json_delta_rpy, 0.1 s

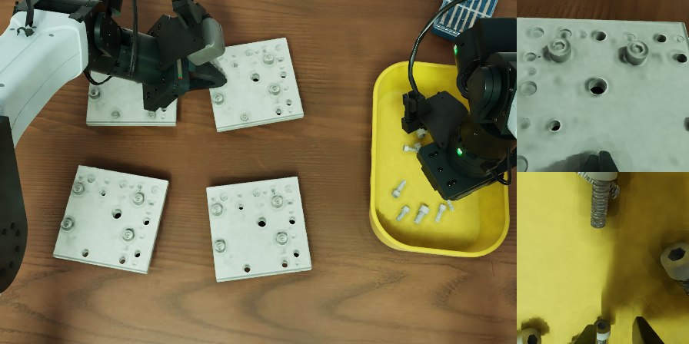R 348 -253 30, -11 -6 -99, 42 -91 0, 16. L 478 48 48, 6 -79 -61, -99 -13 6, 0. Camera 142 4 712, 30 -2 -95, 0 -100 2

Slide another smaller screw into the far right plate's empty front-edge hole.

{}
